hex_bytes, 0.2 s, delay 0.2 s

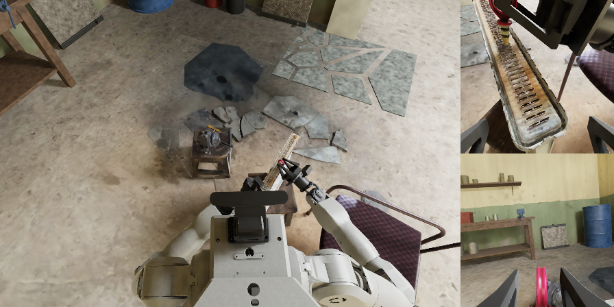R 222 1018 590, -70 -34 63, 64 10 76, 37. L 140 1079 492, 74 42 52, 57 0 -82, 89. Camera 1460, -1 85 53, 100 1 0

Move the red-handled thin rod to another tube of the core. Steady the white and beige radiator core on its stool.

80180B7FE800800800BE48028028038008008002D0
